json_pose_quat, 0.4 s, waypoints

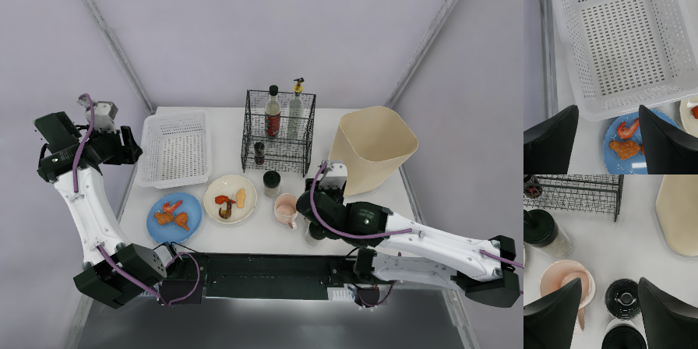R 194 -142 209, 89 3 -45, 3 -100 -1, 52. L 285 412 290, 83 -6 -56, -7 -100 0, 56. Camera -123 10 837, 51 2 -86, 2 -100 -1
{"right": {"position": [0.194, -0.142, 0.209], "rotation": [0.013, -0.851, -0.008, -0.524], "gripper": 0.052}, "left": {"position": [0.285, 0.412, 0.290], "rotation": [0.017, 0.882, -0.030, 0.469], "gripper": 0.056}}

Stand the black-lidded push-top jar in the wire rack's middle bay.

{"right": {"position": [0.161, -0.166, 0.170], "rotation": [-0.022, -0.867, 0.023, -0.497]}, "left": {"rotation": [0.017, 0.883, -0.030, 0.469]}}
